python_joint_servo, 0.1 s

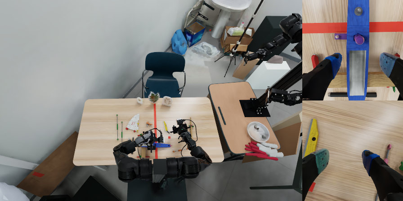R joints 15 38 -37 76 42 -6 -24, 369 -198 79, 70 14 -70, 22 -97 3, 46. L joints -37 -21 71 86 -38 -31 74, 221 11 72, -3 -16 -99, -100 3 2, 56. Camera -97 46 1329, 49 -3 -87, -4 -100 1
right.servo_j([0.266, 0.664, -0.644, 1.328, 0.741, -0.110, -0.413])
right.gripper.move(0.046)
left.servo_j([-0.645, -0.364, 1.235, 1.508, -0.655, -0.550, 1.285])
left.gripper.move(0.056)

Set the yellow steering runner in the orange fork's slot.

right.servo_j([0.246, 0.642, -0.640, 1.362, 0.733, -0.157, -0.394])
left.servo_j([-0.639, -0.420, 1.177, 1.541, -0.656, -0.474, 1.257])
